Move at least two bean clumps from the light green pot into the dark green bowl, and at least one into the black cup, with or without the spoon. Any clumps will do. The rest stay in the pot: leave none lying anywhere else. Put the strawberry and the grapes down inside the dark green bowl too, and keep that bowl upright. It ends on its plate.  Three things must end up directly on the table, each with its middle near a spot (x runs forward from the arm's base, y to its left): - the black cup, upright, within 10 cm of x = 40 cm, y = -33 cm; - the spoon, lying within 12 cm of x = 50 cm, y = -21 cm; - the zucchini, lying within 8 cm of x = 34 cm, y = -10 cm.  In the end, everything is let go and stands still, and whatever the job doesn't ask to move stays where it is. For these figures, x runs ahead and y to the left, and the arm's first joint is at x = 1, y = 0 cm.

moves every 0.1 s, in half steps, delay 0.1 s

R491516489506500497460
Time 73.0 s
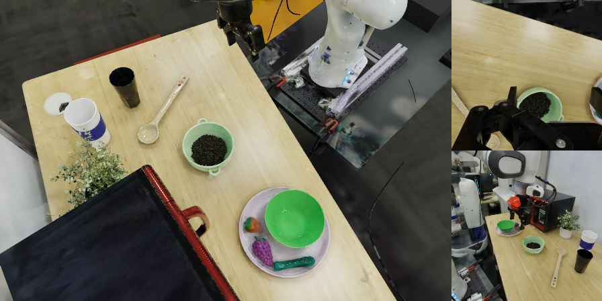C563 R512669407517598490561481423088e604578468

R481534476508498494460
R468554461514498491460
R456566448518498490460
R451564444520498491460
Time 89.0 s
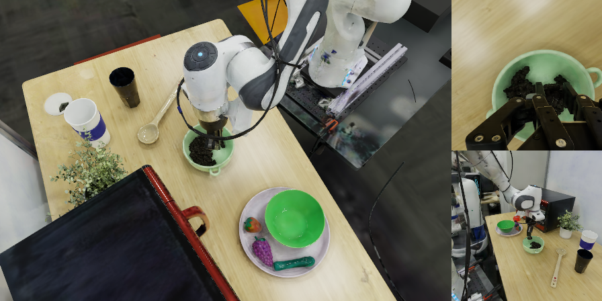C563 R495715365507600499481500402029e568582426

R564456443
R569464444501498499490
R571472444503498500490
R573478443
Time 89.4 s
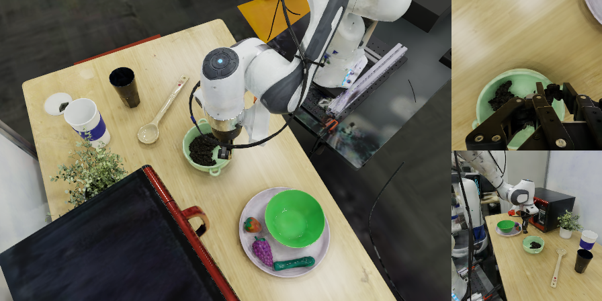C563 R504710355505600498483499401029e572580427

R576486440503498500490
R577492438
R576496437503498500490
R550498457
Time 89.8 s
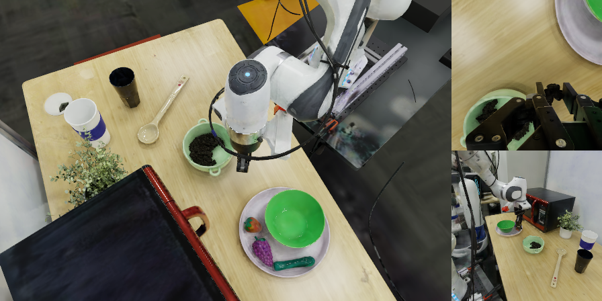C563 R515708345504600499485499401029e575580427

R548498454503498500490
R546498447
R556498434503498503490
R542500446
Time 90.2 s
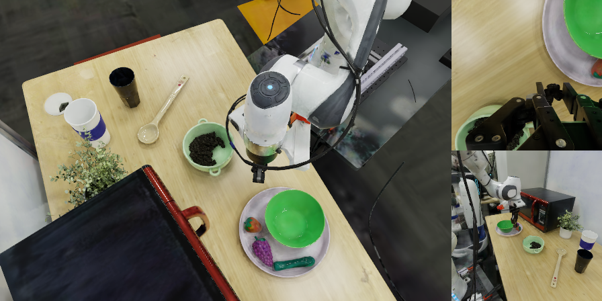C563 R524708339503600499486499401029e576580425

R545504440
R546508436504498501490
R552508427
R538510442
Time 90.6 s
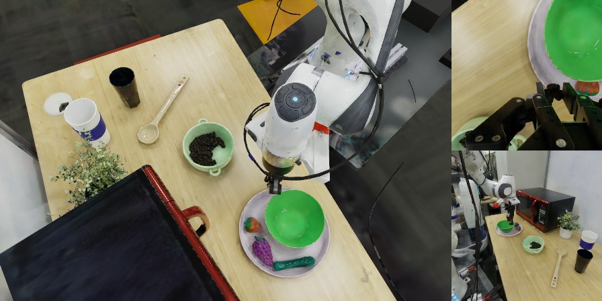C563 R531707332502600499487499401029e578580424

R540514439504498501490
R545516437
R552516430
R552538430504498501490
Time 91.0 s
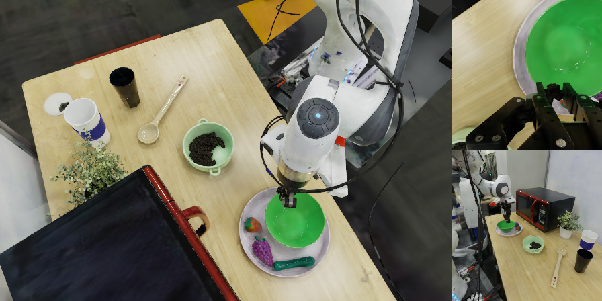C563 R538707324500600499488499401029e579581420

R547560434
R531564449
R514576463
R501578473
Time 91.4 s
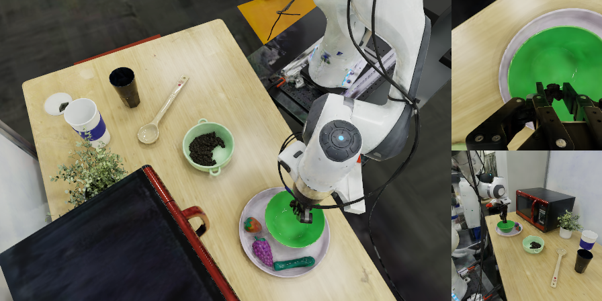C563 R546714317500600499490499401029e579585413

R497574477
R497568480
R500552480
R500544480
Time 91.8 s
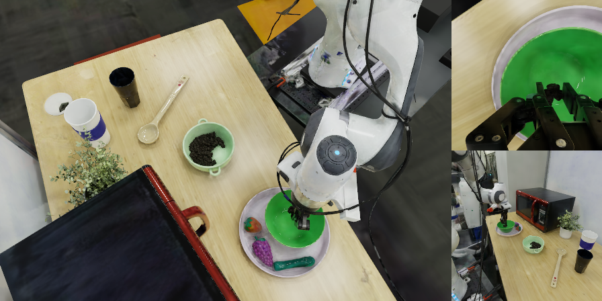C563 R546723317499600500490500401029e578588407

R501538482
R501534482
R503532483
R503532483
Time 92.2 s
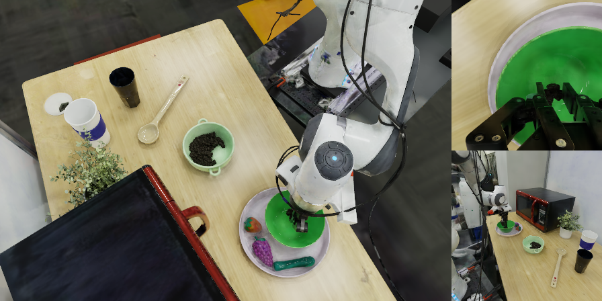C563 R545727317498600500490500400028e578589405

R503532483
R503534483
R503528483
R503522483
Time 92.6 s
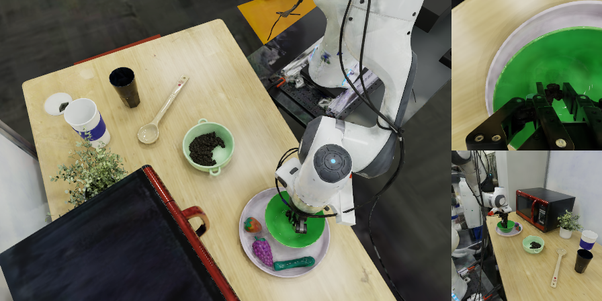C563 R545730316498600500490500400028e578590403

R503516483
R504514484
R504512487
R503510491
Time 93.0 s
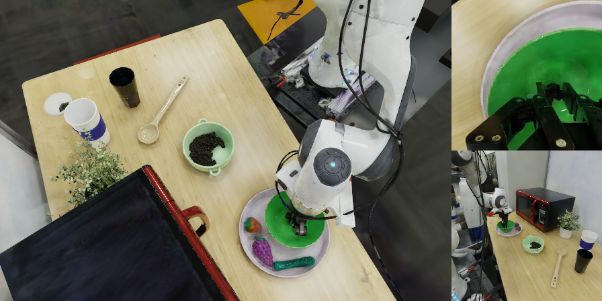C563 R546731315498600500490500400028e577592402

R500506497
hold
hold
R503496503
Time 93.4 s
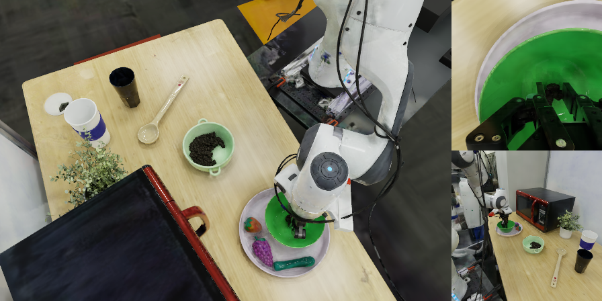C563 R545732314500600500488500401028e577593401

R503496503
R503496503
R501496504
R501496504
R501496504
R500496503
R500496503
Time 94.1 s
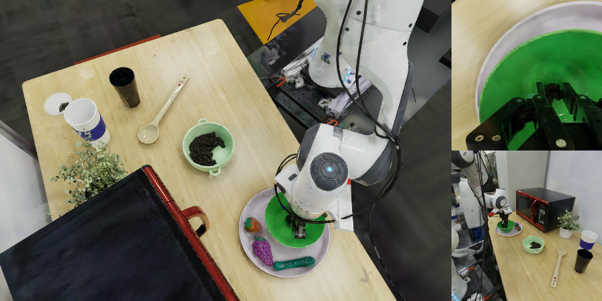C563 R546732314500600501489501401028e577593401

R500496503500498500514
R500496503500500500513
R500496503500500500513
R500498503500500500507
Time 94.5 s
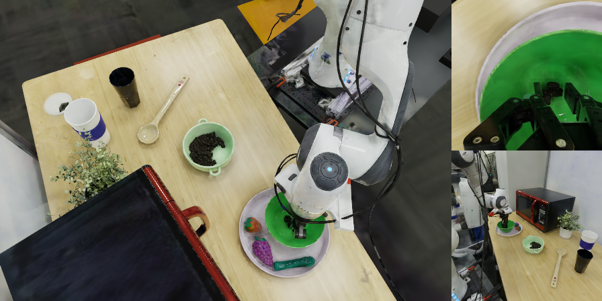C563 R546732314500600501489501401041e577592401

hold
hold
hold
hold
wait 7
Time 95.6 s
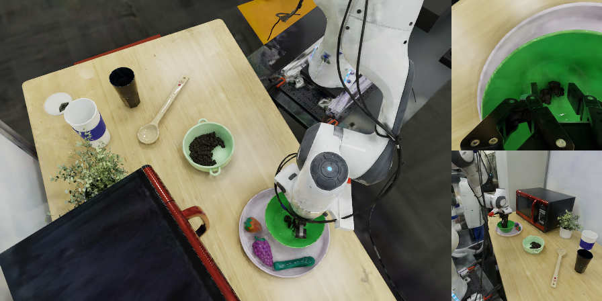C563 R546732315500600501489501401041e577592401

R499476499500500500513
R499452499500500500513
R500416500499500501511
R500388500496500501500
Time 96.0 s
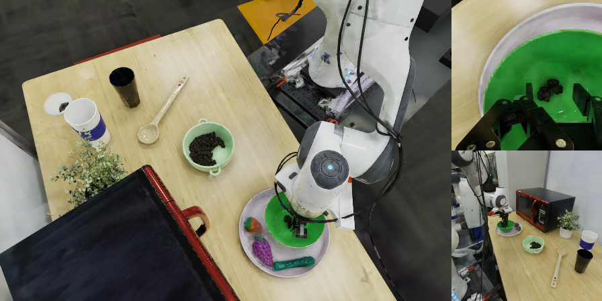C563 R546727314500600500489500401055e577590404

R489386500494500503500
R479394504493500504500
R451430508492498506500
R427464509492498506500
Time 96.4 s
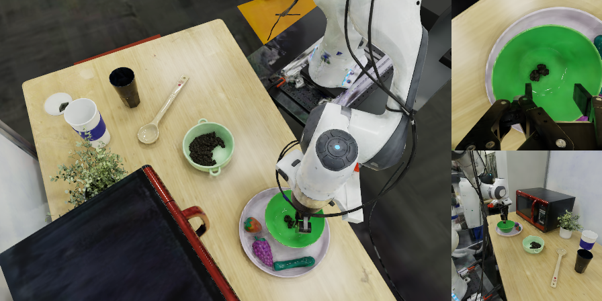C563 R543710313500600495489495401055e578585412

R424490509494498506500
R421508504494500506500
R426516495493500504500
R433520488492500503500
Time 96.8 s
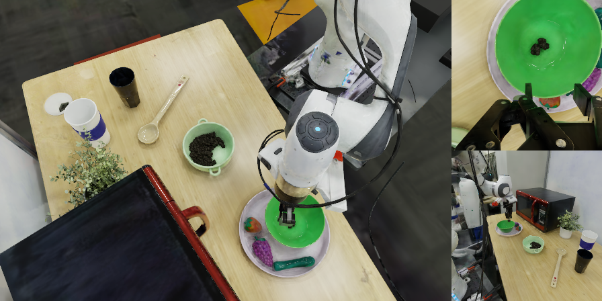C563 R533708316498600493489493401055e577584414

R440524484492500503500
R452522481494500503500
R459522479496500504500
R464520476496500504500
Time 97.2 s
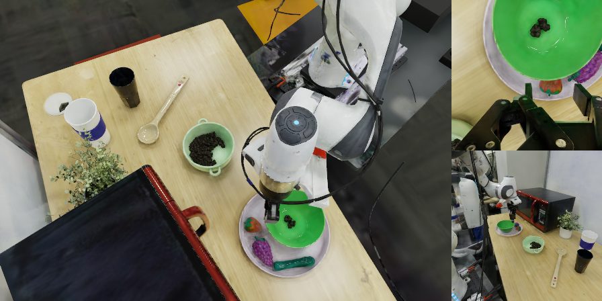C563 R526710317498600491489491401055e575585414

R469520475494500503500
R469520475
R467520476
R467518476
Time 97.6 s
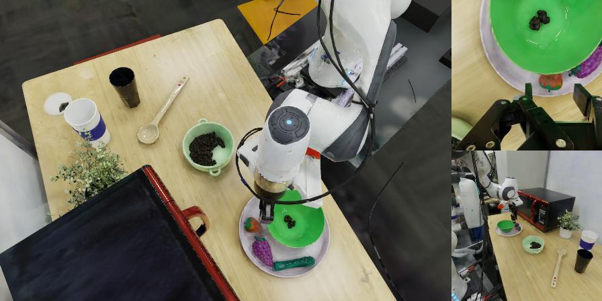C563 R523711317498599489489489401055e574585413

R469518475496500504500
R474516475
R479514476
R483512478
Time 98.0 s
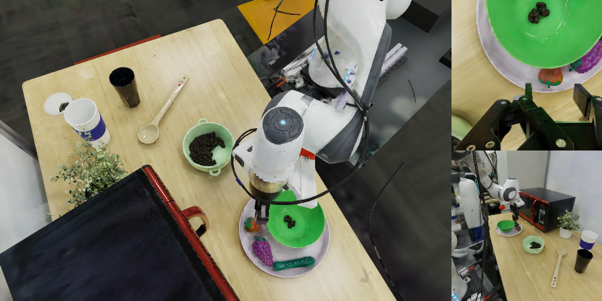C563 R520712317497599489489488401055e573586412

R486512478
R486510478
R486510478
R488510480
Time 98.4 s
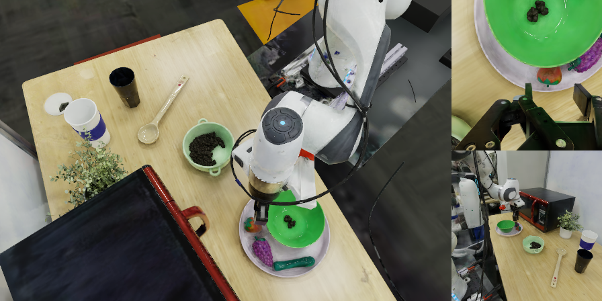C563 R520712316497599488489488401055e573586411

R491510486
R494506492
hold
hold
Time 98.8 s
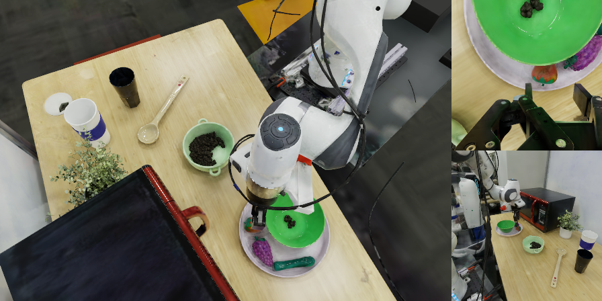C563 R518714314496599488489487401055e572588409

R503496503
R503496503
R504496504
R504496504
R504496504
R504496504
R504496504
R504496504
R504504504500512497500
R501510504499526496500
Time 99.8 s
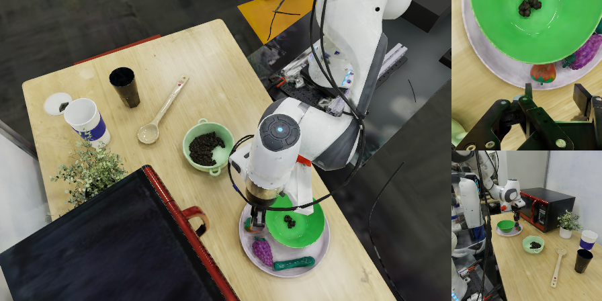C563 R518714313496599487489487401055e572588409

R500524506499534496500
R499536504500534497500
R496558499500526497500
R493574493500518500500
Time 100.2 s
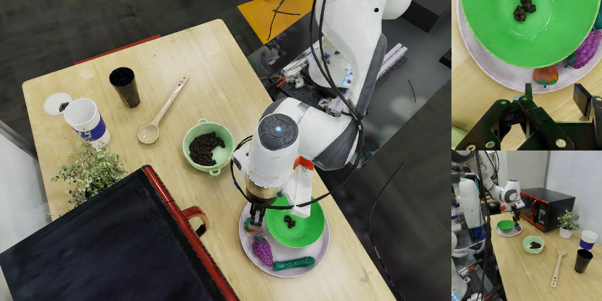C563 R519716314497599487476487404055e571589408

R493574490501512501500
R493570487501508501500
R494560486501506501500
R496550482
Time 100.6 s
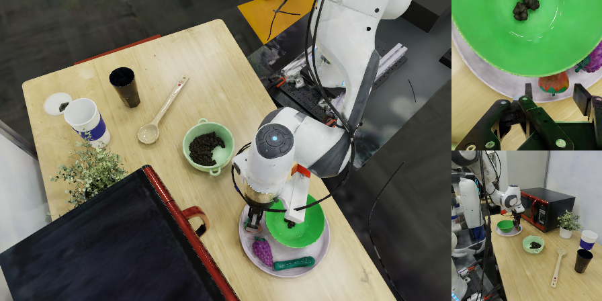C563 R518724315497599488473487404055e570592404

R496542479
R496534479
R494532480
R494530480
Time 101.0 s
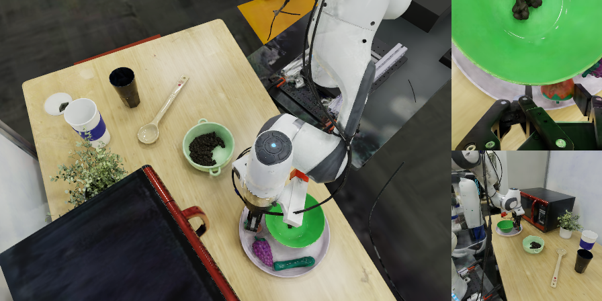C563 R518729314497599488473488405055e569594401

R496532482
R496532482
R496530484
R496524484
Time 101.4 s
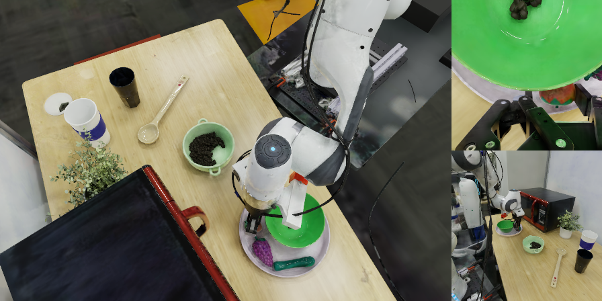C563 R518732313497599488472488405055e569595400

R496518484
R496514484
R496512484
R497512486
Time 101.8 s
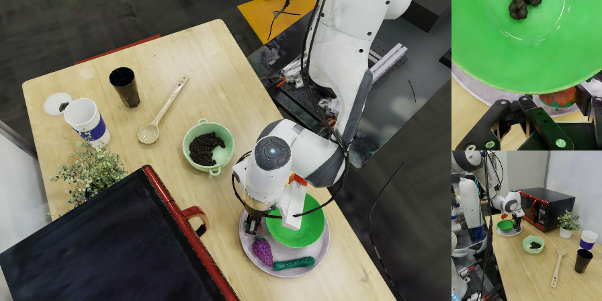C563 R518733313496599488472488405055e568596399

R497512489
R497510492
R499506496
hold
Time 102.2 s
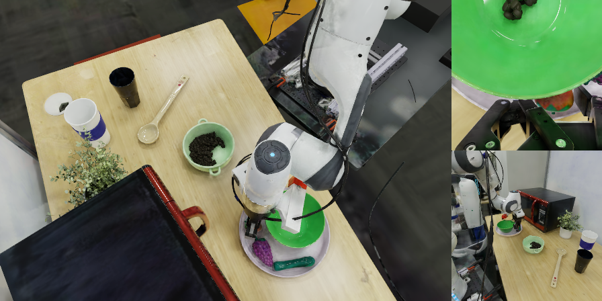C563 R517734312496599488472487405055e568597398

hold
R499496501
R500496503
R500496503
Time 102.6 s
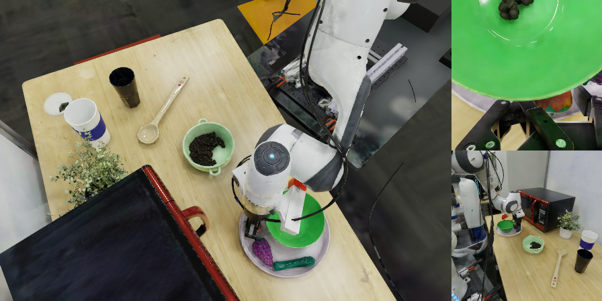C563 R517735311496599488471487405055e568598397

R501498504
R503498503
R503498503
R503498503
R500498503
R500498503
R500498503500500500460
R500498503500500500460
R500498503500500500460
R501498504500500500460
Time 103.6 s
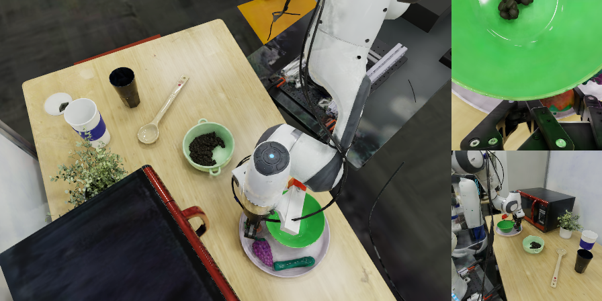C563 R517735311496599488471487405039e568598397

R501498504500500500464
R503498503500500500464
R503498503500500500464
R503498503
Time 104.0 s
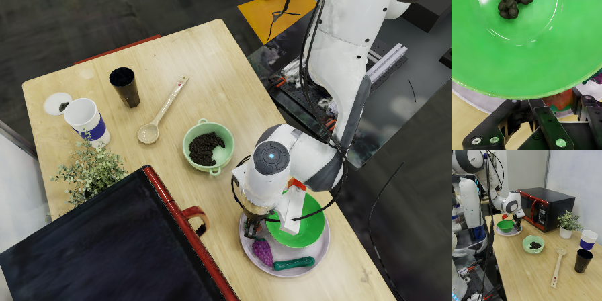C563 R517734311496599488471487405037e568598397

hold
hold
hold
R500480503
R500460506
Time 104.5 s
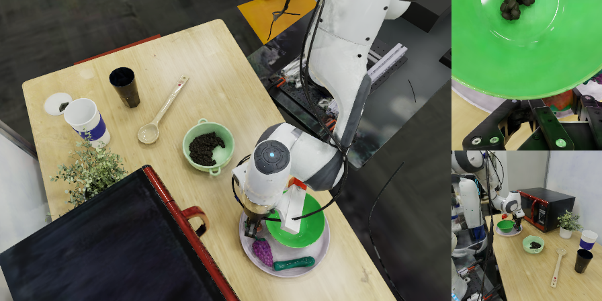C563 R517734312496599487471487405037e568597399

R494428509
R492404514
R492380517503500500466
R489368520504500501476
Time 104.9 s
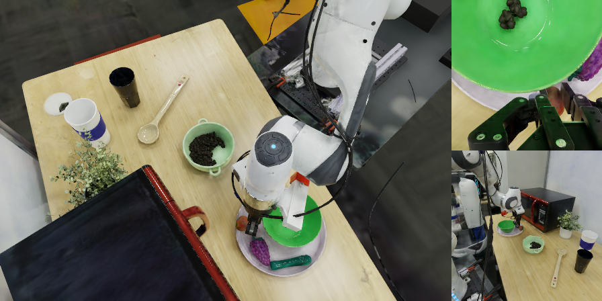C563 R517722311496599485471485405014e570592404

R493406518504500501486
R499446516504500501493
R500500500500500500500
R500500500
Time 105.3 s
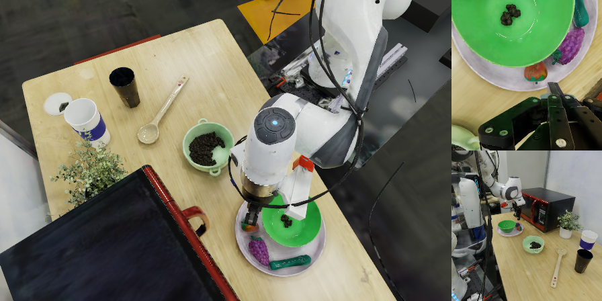C563 R516709312496599484471484406000e572587410

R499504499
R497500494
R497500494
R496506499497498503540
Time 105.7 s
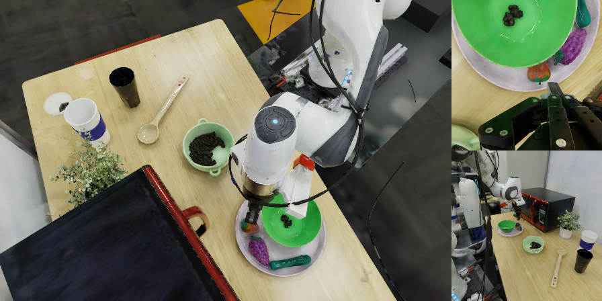C563 R516709312497599485471484406000e572587411

R493512501496498504540
R492516506496496504540
R494516506497496503540
R493514507497494503533
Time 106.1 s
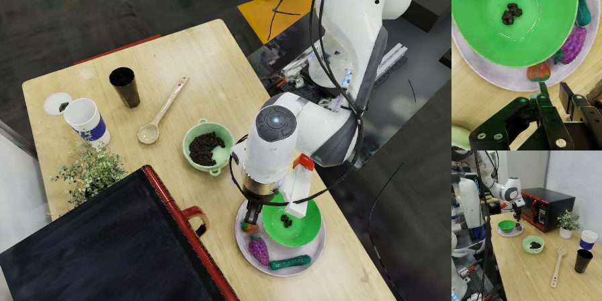C563 R516711313495598483471483406030e572587411

R492514509496492504524
R490516510496492504515
R490516510496492504505
R492512509497494503500
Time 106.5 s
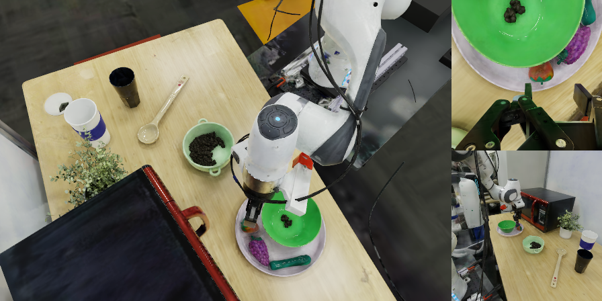C563 R516712314494598482472481406055e572587411

R492506506497494503500
R492502503
R493500501
R493500501
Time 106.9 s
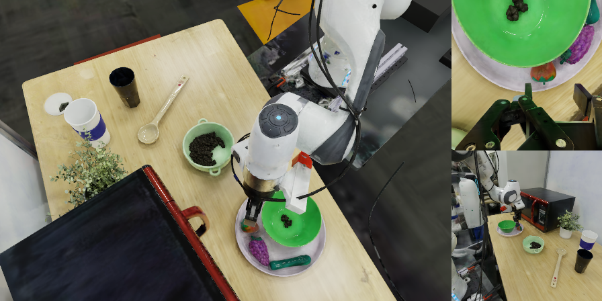C563 R516714314493598481473480406055e572587411

R493500501
R493500501
hold
hold
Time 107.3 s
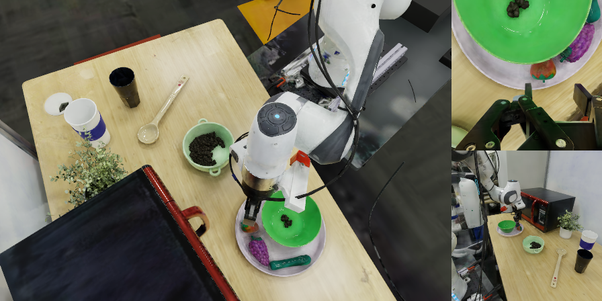C563 R515713315493598481475480405055e572587411

hold
hold
hold
hold
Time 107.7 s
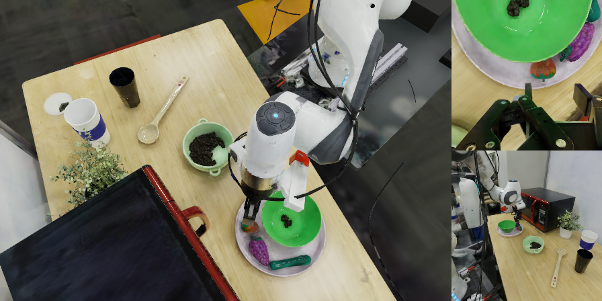C563 R515714315493598480475479405055e572587410

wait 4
R501520496
R500538494501502499500
R498562490
R494578483
R494574480
R493568476
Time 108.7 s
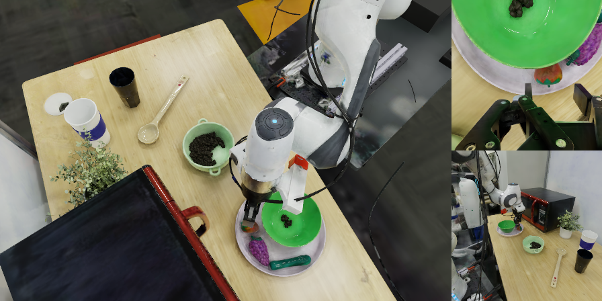C563 R515720315493598481474480406055e571589408

R493556473
R491548472
R490540473
R490534476
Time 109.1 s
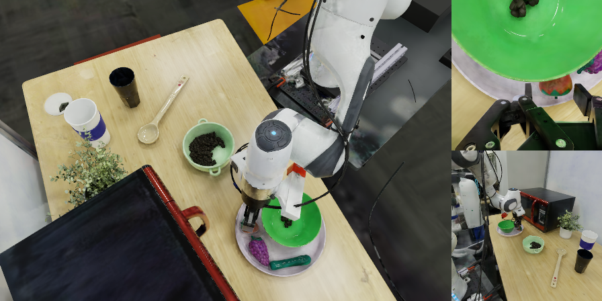C563 R515728314493598481474480405055e569593403

R490530476
R491528477
R491528477
R490530479
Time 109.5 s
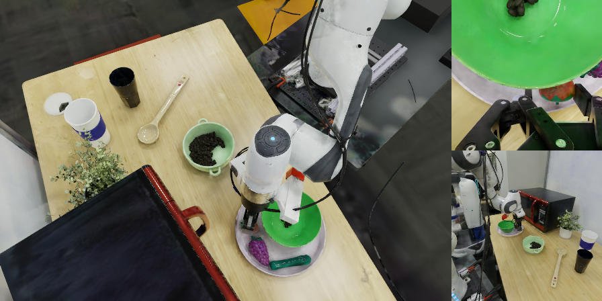C563 R515731313493598482474480405055e569595400

R491526480
R490522482
R491516483
R491512483
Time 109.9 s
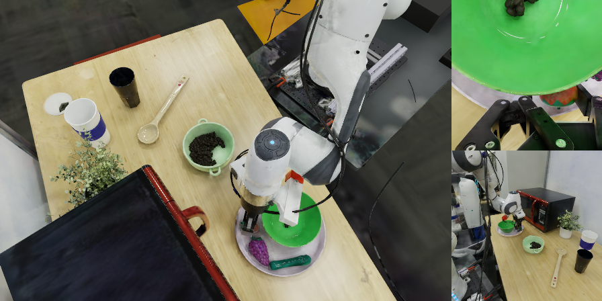C563 R515733313493598482474480405055e568596399

R491510483
R493510485
R493510487
R494508492
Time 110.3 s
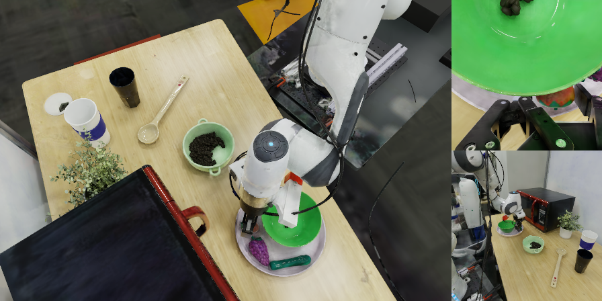C563 R514734312493598481474480406055e567597399

R499506496
hold
hold
R504496501
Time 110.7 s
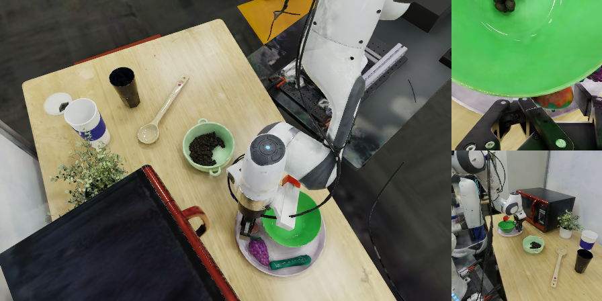C563 R513735310493598481474480406055e566598398

R503496503
R501496504
R501496504
R501496504
R501496504
R501496504
R501496504
R503478508
R504458510
R507428518
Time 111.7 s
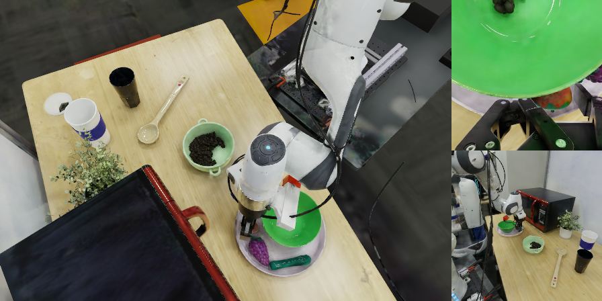C563 R514733310494598481474480406055e567597399

R507404527
R510392535
R512388539
R513422535
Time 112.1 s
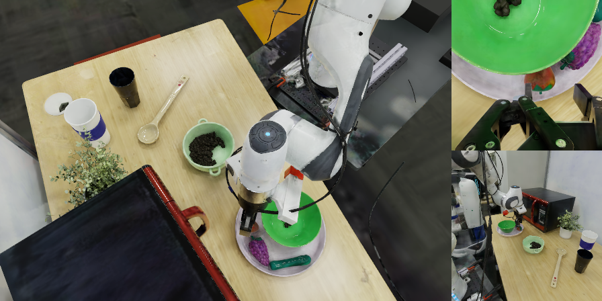C563 R514719311495598480474479406055e569591405

R512458531
R509490525
R504506518504502504500
R502510516504502504500
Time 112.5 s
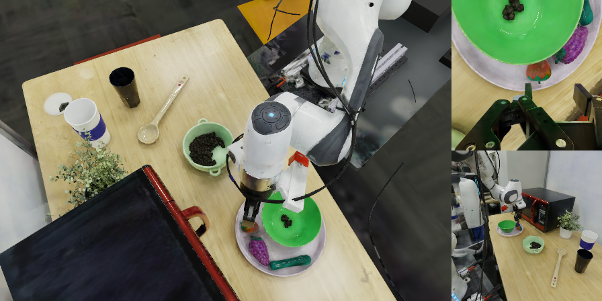C563 R515713313496598479475479406055e572587411

R499508510503502506500
R499504507
hold
hold
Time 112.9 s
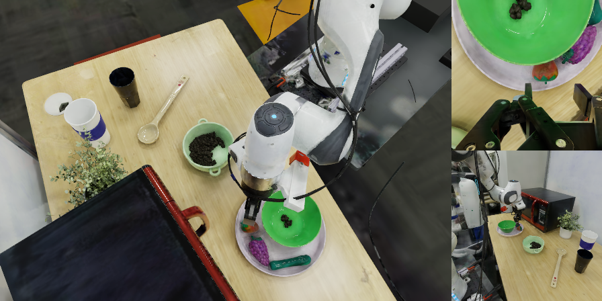C563 R515714315494598481475481405055e572587411

R497496497
R499496499
hold
hold
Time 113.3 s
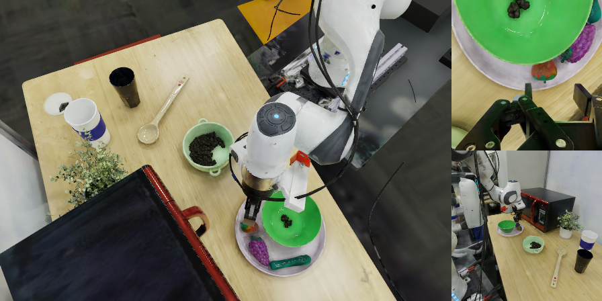C563 R515714315493598481474480406055e572587411

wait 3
R497520497500498500500
R496536493500494500500
R493562487
R491578480
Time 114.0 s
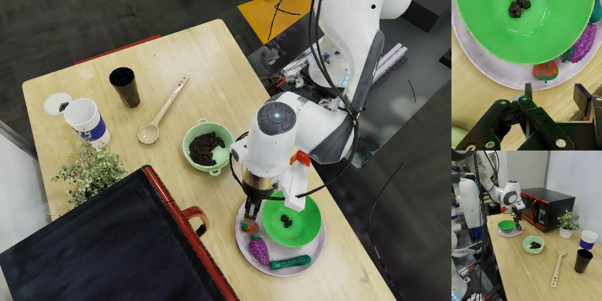C563 R515716315493598481475479405055e572588410

R493576479
R494572475
R491560472
R490550470
